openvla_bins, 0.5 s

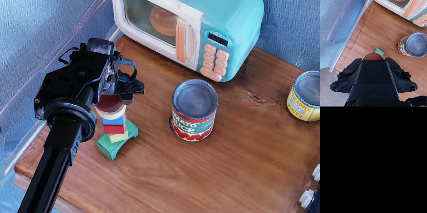R -70 -18 701, 0 15 99, 100 4 -1, 42. Camera 781, 0 -45 -89

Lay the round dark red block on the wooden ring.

129 129 129 127 128 128 0
